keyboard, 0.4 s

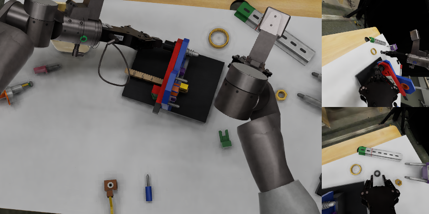R 198 1050 312, 23 87 45, 89 0 -46, 34. L -7 1007 349, 87 49 1, 41 -71 -57, 0. Camera 1087, 0 98 20, 100 0 0

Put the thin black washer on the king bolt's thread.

R> f11 w6 e4
